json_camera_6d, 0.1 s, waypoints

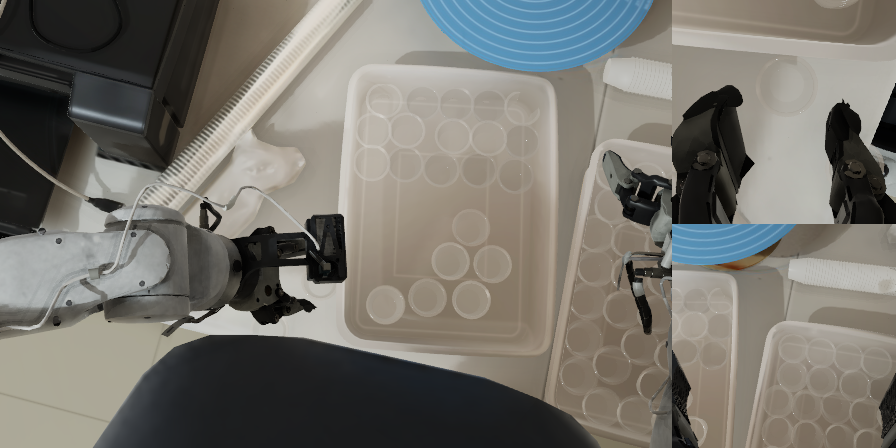R 332 -67 830, 4 -70 71, 100 5 -1, 120. L -40 64 970, 55 10 83, 8 98 -17, 49. Camera 1029, 0 -17 -98
{"right": {"position": [0.332, -0.067, 0.830], "rotation": [0.026, -0.713, -0.700, 0.999, 0.047, -0.012], "gripper": 0.120}, "left": {"position": [-0.040, 0.064, 0.970], "rotation": [0.829, -0.161, -0.536, 0.078, 0.982, -0.174], "gripper": 0.049}}

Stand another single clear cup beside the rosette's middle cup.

{"right": {"position": [0.332, -0.068, 0.831], "rotation": [0.025, -0.713, -0.701, 0.999, 0.047, -0.012], "gripper": 0.120}, "left": {"position": [-0.037, 0.066, 0.981], "rotation": [0.826, -0.152, -0.543, 0.067, 0.983, -0.173], "gripper": 0.049}}
